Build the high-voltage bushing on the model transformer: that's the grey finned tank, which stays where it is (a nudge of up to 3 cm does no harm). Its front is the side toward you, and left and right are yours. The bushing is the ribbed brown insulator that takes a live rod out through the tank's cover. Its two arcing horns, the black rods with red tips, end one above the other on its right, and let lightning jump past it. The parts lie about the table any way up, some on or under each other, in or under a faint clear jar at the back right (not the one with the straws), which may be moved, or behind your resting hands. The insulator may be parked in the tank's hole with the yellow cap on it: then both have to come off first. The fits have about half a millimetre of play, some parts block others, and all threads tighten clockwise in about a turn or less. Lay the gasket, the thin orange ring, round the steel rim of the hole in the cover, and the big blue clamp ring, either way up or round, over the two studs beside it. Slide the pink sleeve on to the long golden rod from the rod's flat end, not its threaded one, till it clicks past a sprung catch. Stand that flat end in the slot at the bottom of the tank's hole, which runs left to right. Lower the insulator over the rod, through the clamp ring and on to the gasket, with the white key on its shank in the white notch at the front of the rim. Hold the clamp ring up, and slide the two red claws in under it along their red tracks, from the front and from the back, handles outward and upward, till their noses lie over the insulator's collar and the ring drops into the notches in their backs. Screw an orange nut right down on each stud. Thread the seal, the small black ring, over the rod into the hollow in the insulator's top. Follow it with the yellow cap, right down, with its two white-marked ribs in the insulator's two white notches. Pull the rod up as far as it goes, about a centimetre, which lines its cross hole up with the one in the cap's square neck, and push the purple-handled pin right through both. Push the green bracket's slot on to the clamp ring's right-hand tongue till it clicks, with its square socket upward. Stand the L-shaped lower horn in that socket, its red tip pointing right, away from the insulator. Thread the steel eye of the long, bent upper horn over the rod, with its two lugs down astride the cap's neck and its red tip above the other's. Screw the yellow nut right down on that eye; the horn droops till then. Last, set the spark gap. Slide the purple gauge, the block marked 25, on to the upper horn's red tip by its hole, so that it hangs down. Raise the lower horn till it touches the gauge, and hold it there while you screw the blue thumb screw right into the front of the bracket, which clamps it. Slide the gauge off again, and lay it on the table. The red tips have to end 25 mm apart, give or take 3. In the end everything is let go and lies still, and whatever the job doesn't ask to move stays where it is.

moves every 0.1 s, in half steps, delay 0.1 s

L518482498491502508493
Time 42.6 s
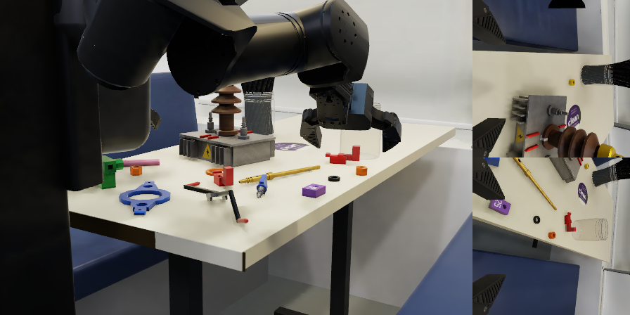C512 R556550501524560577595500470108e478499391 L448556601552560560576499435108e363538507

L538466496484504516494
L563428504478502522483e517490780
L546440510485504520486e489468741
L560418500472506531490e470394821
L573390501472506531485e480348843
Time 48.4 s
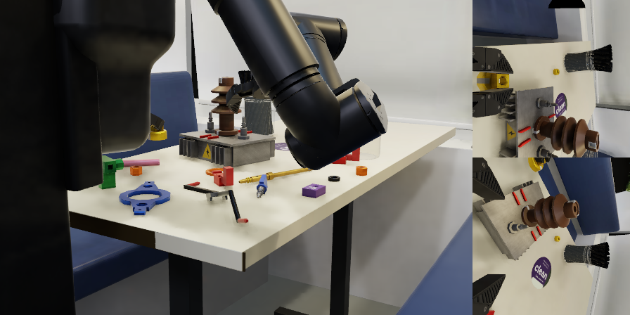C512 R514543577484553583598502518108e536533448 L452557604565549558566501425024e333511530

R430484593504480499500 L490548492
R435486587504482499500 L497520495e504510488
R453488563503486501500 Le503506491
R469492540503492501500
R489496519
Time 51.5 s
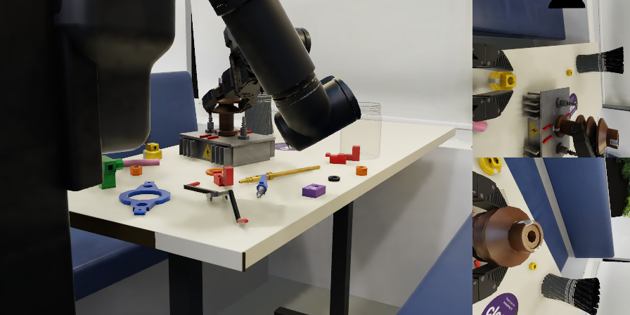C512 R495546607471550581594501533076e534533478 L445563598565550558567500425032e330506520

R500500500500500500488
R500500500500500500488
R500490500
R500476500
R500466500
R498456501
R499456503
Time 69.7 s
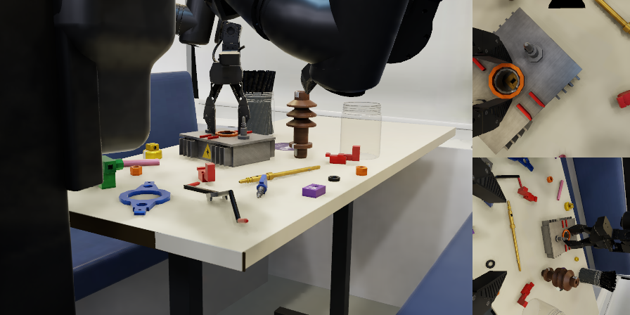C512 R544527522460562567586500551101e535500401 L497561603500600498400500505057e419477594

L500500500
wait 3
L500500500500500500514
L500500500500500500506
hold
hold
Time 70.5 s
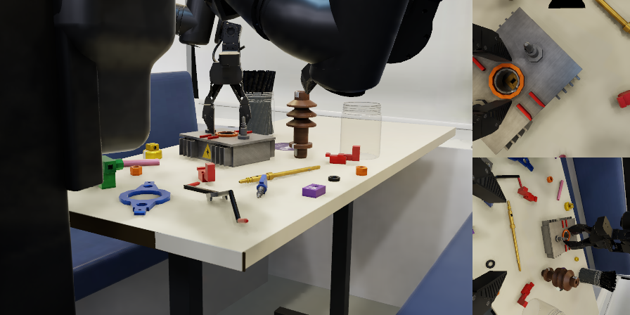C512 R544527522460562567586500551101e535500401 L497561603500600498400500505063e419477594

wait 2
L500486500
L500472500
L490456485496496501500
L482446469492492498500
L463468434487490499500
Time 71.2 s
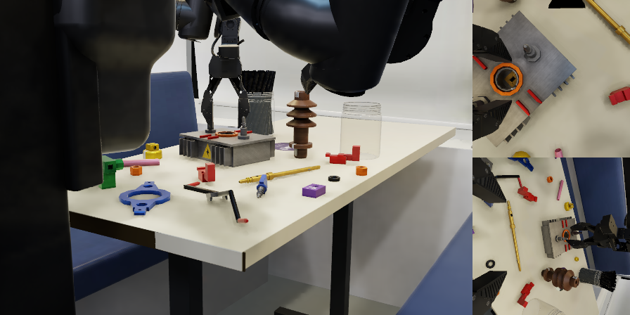C512 R544527522460562567586500551101e535500401 L495556601499600495400500503063e416475594

L449492406484490498500
L440512393488494501495
L439520392493498500495
L440522389494500499494e443528502
L438522390e451534499
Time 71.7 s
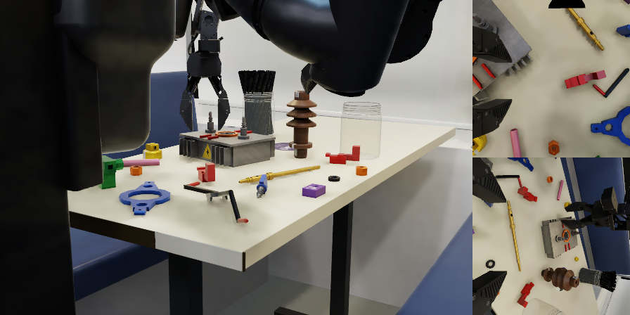C512 R544527522460562567586500551101e535500401 L483556578501599487400501495059e402475597

L440522389494500502500
L441522390493498500500
L439522392496498501495
L436522391496500501500
L441522398496500501495
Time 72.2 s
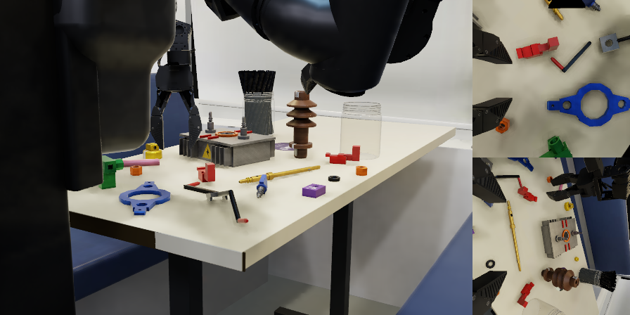C512 R544527522460562567586500551101e535500401 L468562552502599484400501493054e393482596

L444520405e496540493
L459514429496500501500e501534494
L472508447
L489504481
L494500492
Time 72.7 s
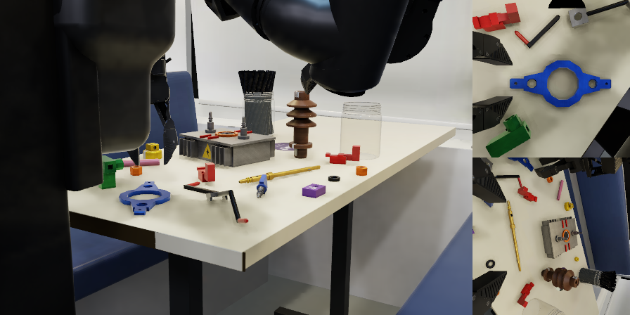C512 R544527522460562567586500551101e535500401 L459565535502598481400500492051e393488595

hold
hold
L498516497500500500489
L496532493500500500489
L492546488499500503487
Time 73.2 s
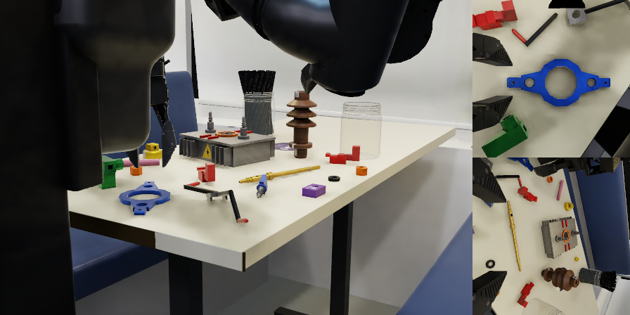C512 R544527522460562567586500551101e535500401 L458567534502598481400501492046e393488595

L495548489498500501492
L497530492
L496512498
L500502500500500500472
L500500500500500500473
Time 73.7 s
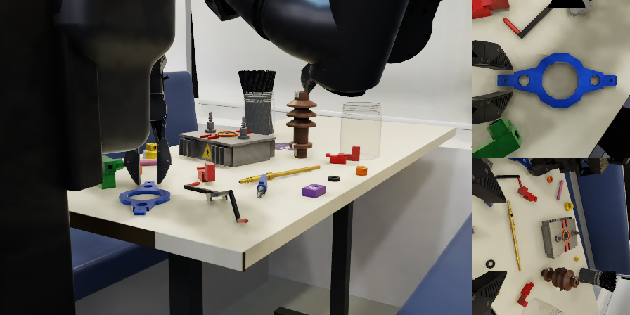C512 R544527522460562567586500551101e535500401 L458574532502598480400500492036e394492594

L501500502500500500480
L504502502500500500489
L504502502500500500490
L502502503502500499490
L502488503
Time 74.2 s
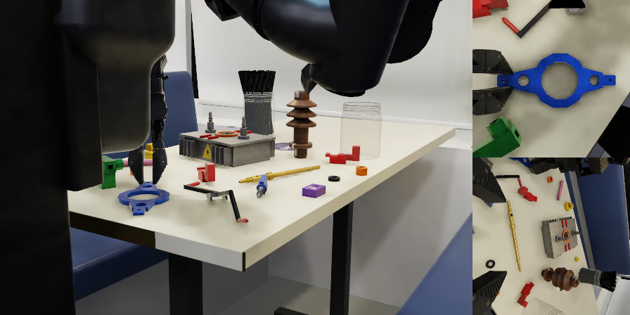C512 R544527522460562567586500551101e535500401 L457574532501598480400500493020e394492594

L501476502
L501466502
L501464502
L502478503
L502490503
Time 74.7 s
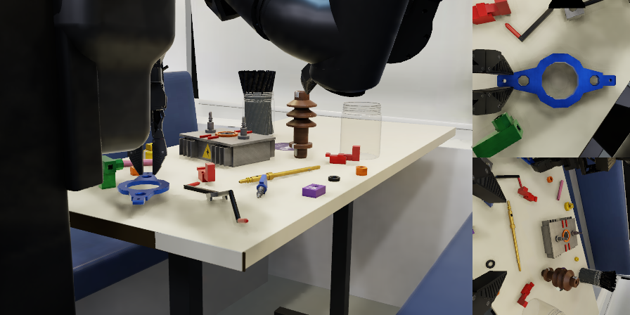C512 R544527522460562567586500551101e535500401 L458569532502598481400500493020e394490595

hold
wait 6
L505494518500494500490
L510486539500490500490
L522476576500484500490
L529468601500478500490
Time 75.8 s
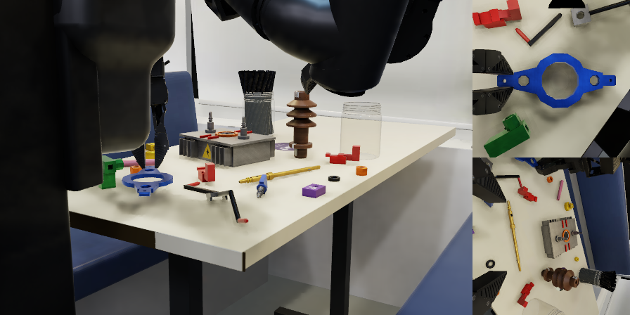C512 R544527522460562567586500551101e535500401 L458566537502598480401500489020e391488595

L537462615502474499490
L535462614502476499490
L534462615502476499490
L531462614502476499490
L531462614502476499490
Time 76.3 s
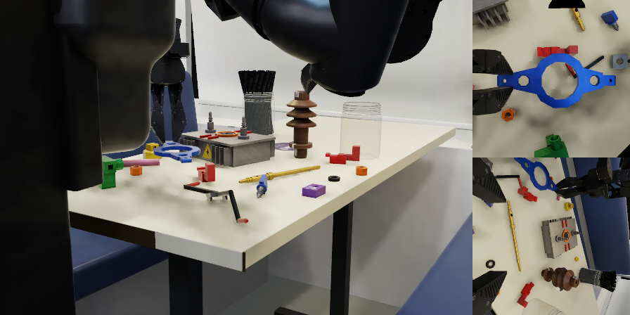C512 R544527522460562567586500551101e535500401 L466557564505598481405499469020e383482595

L533462613502476499490e501498502
L533462613502474499490e508500502
L533464610501474497490
L532464609500476500490
L532462611500476500490
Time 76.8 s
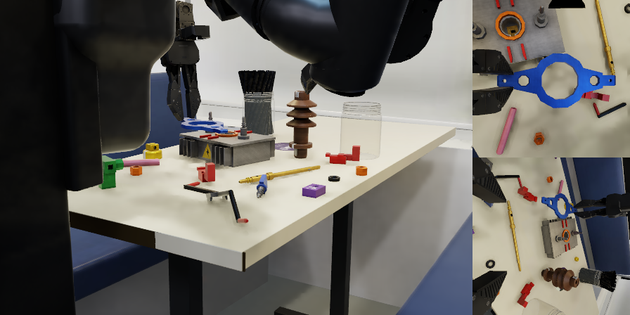C512 R544527522460562567586500551101e535500401 L473548591509598483414499450020e384480595

L532462611502476499490
L530462612502476499490
L526480593502482499490
L521500575502484499490
L510516537500492500490
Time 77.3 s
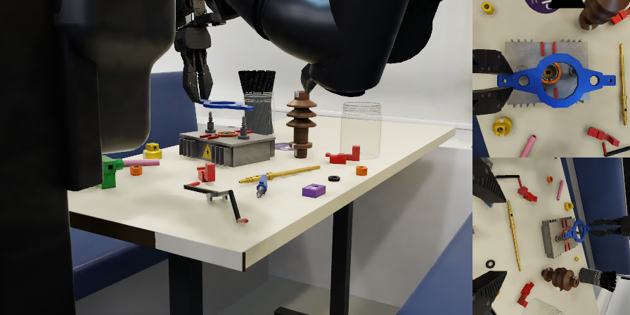C512 R544527522460562567586500551101e535500401 L479540617513598486424500435020e393477596

L503520512
L502514499
L503508501
L503504501
L503504501
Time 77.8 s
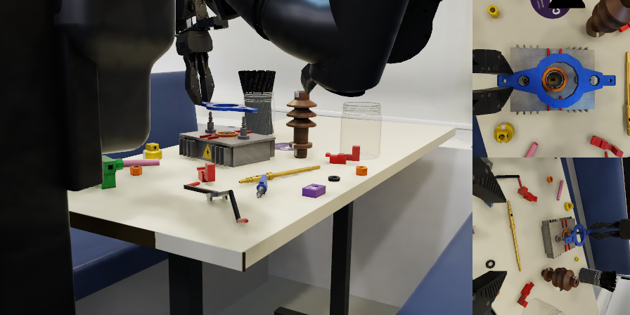C512 R544527522460562567586500551101e535500401 L480542620513598486426500433020e395478596

L502504499
L502504499
L503504501
L503504501
L502504499
L500504500
L500504500
L501504502
L501504502
L500504500
L500504500
L500504500
L501504502
L501504502
L500504500
L500504500
L500504500
L501504502
L501504502
L500504500
L500504500
L500504500
L501510502
L501514502
L501518502
L503518501
L503518501
L503516501
L502516499
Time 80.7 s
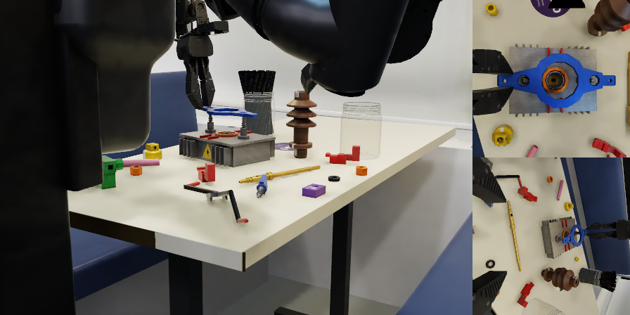C512 R544527522460562567586500551101e535500401 L480545620513598486426500433020e395479596

L502518499
L502518499
L502518499
L503518501
L502518499
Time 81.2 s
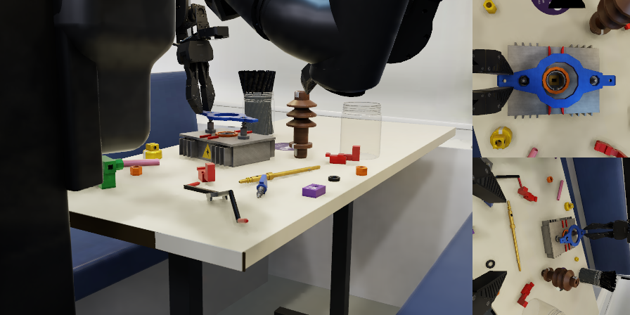C512 R544527522460562567586500551101e535500401 L481549620513598486426500433020e395480596

L502518499
L500516500
L500516500
L502518499
L503518501
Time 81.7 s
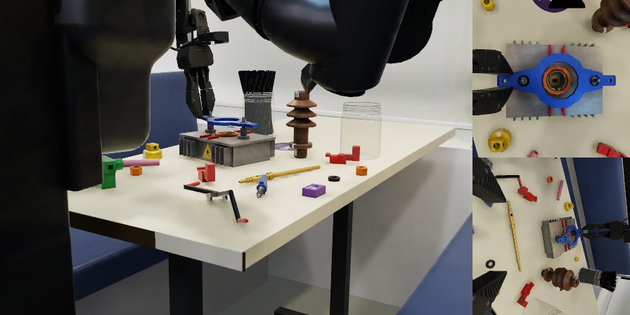C512 R544527522460562567586500551101e535500401 L481552620513598486426500433020e396482596

L502518499
L500518500
L500518500
L500518500
L502518499
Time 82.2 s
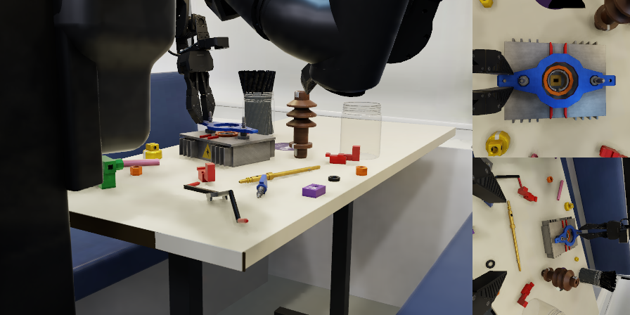C512 R544527522460562567586500551101e535500401 L480555620513598486426500433020e396483596

L503518501
L503516501
L500512500
L500508500
L500506500
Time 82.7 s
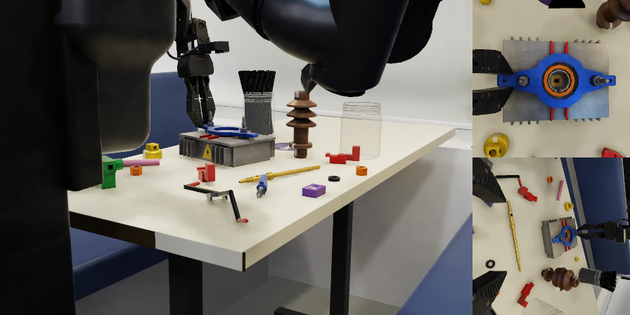C512 R544527522460562567586500551101e536500402 L481558620513598485426500433020e396484596

L500506500
L500506500
L500506500
L500506500
L500506500
R510504522498504501500 L500504500500498500514
R520508544497508502500 L500504500500498500511
R515526569486524507490 L498490501500500500508
R509544585477540513490 L496476505
R485544563476540511484 L485454503499496496500
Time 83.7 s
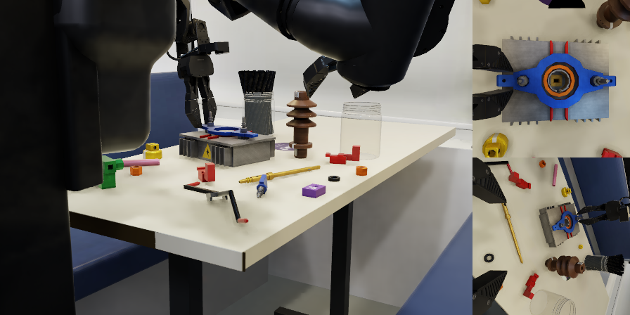C512 R548532533467565568593508537098e545500408 L480557620513598486426500433029e395484596

R480526528484524506488 L488464501499494496500
R468530517482530509493 L480458499498492494500
R461540514479540512491 L450454476492478481513
R462538504481534511493e525474519 L456466484494480484513
R453548495475540512495e529456514 L441474472492476481510
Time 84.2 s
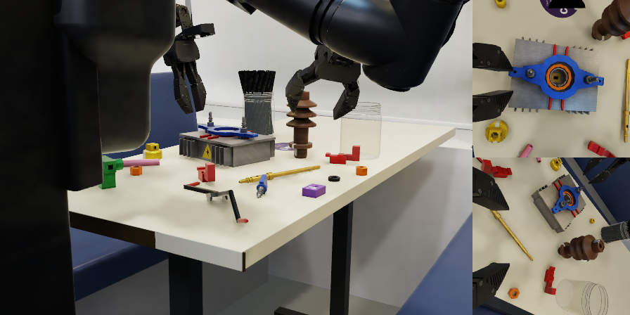C512 R542540540481574565598520506081e555500421 L473547619523596485434504425035e381481593

R442564489470548516491 L428466454487466470514
R428570486467550520493 L396458459488454467512
R425568485469550518488 L403458449488458467519
R428566486468548517491 L403458449488458467514
R423558494472546519488 L403460452487458466519
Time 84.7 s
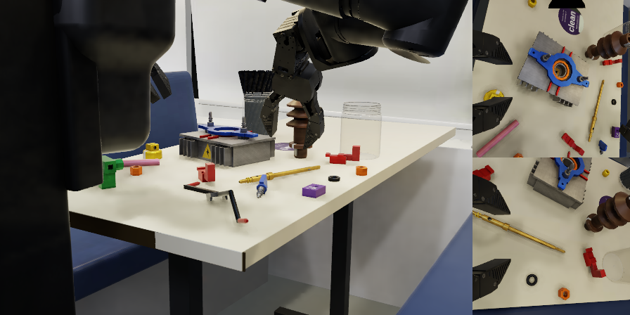C512 R531554538496586551588527461071e562493428 L455539609550585487462509408053e350478579

R418548504477544520492 L403462452485458467514
R446534505485532513493 L407468454485460471518
R457522505491518511500e485532534 L413470457487462473512e454428353
R485510503496510505500e511494519 L440480468491472480511e479442396
R497502499 L458496480493482490506
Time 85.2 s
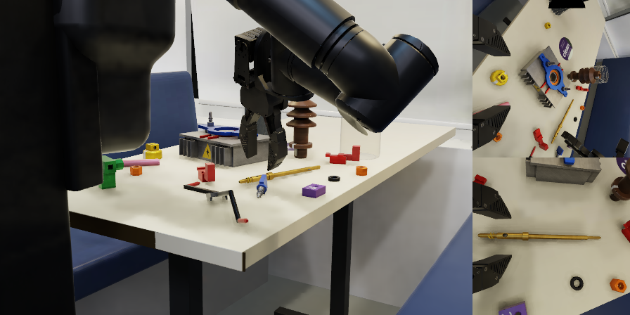C512 R516565537500594534565526429058e552518440 L431527598577564504502503400080e326464540

L484498487494494494500
L495500496
hold
hold
hold
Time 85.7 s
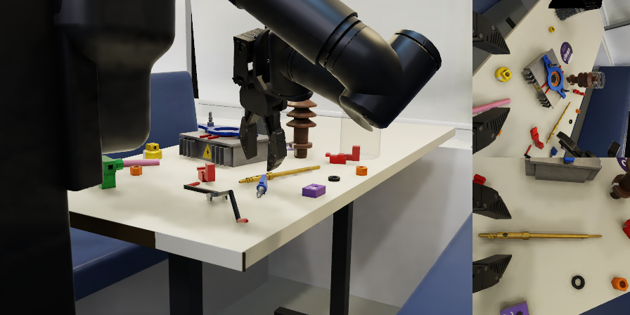C512 R516565537500594534565526428058e554516442 L428527596578562506507500400084e325460532

hold
R498504504494500494493
R496508505489500491493
R493512514482500483478e565436611
R497516517475500473481
R512526514475500471480e574366672
R526538509477502470488e546388650
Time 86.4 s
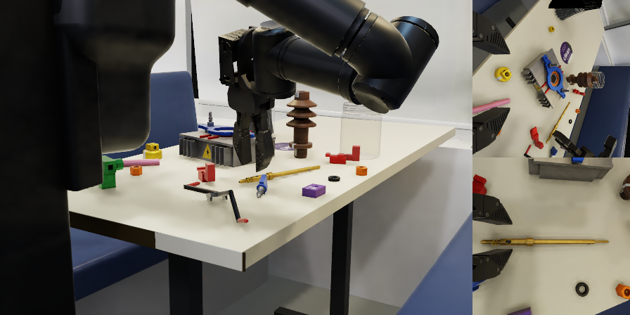C512 R512567539505597525566516427040e559512456 L428527596578562506507500400084e325460533

R534540508483502475493e526418603
R533534509492500484500e511452555
R517516508498500494500
R504506502
R499502503500500500476
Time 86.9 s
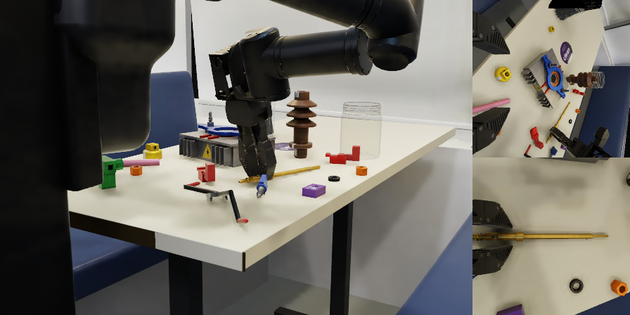C512 R516574540518597515567499425028e565498475 L428527596578562506507500400084e325460533

R499502503500500500476
R499500503500500500483
R500500500500500500493
R500500500500500500493
R498500501500500500493
R498486501
R500470500
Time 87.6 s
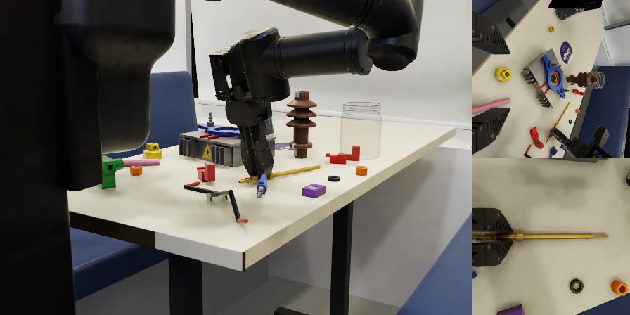C512 R516574540518597514567499425013e566497475 L428527596578562506507500400084e325460533

R501442504502480506490
R502424506502460511490e532418469
R509412511504448514490e533404456
R514412510504442514490
R519414511504442514490
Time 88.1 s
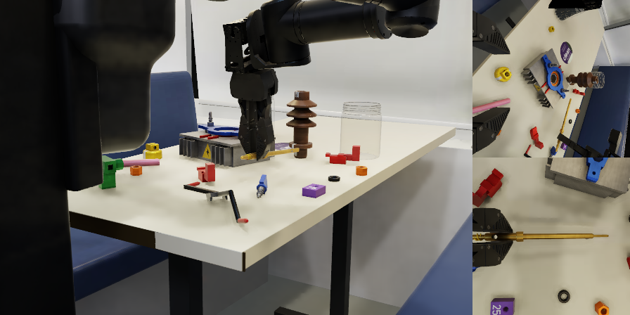C512 R514560538503599516586506450013e570484469 L428527596578562506507500400084e325460533

R518416512504442517490
R518424509504442517490
R520432508503442515490
R519444504503442515490
R517450503501442516490
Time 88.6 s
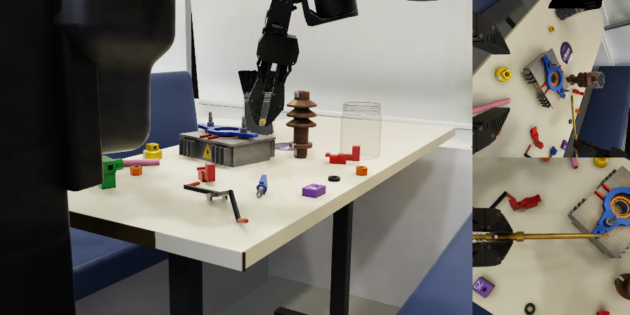C512 R517542537479597511598521503013e572473466 L428527596578562506507500400084e325460533

R519462499501442516490
R518468498502440518490
R517478493501440519490
R524476486501430519490e501446490
R535476477499418520490e502444474
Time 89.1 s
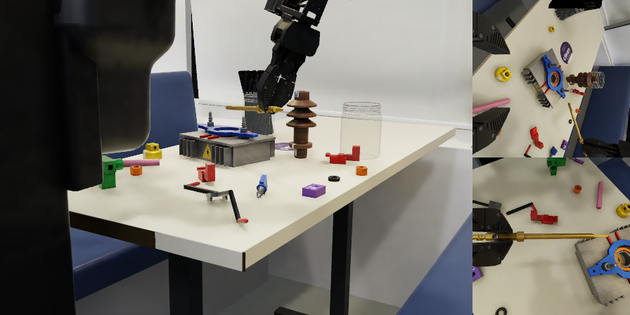C512 R519537536463593501585533542013e571469473 L428527596578562506507500400084e325460533

R542470469497406524490e503448464
R544464465497406521490e503454464
R544460451495406518490e503464469
R540462442492418510490e502472474
R535468438488434503490e501478480
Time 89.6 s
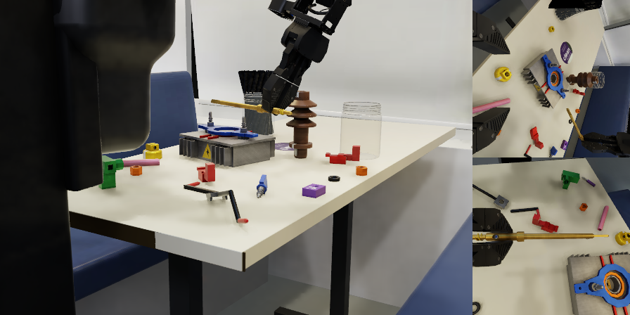C512 R521537539454589494566539565013e571464471 L428527596578562506507500400084e325460533

R526478446489456498490e499486488
R513490472493480497490
R503498493
hold
hold
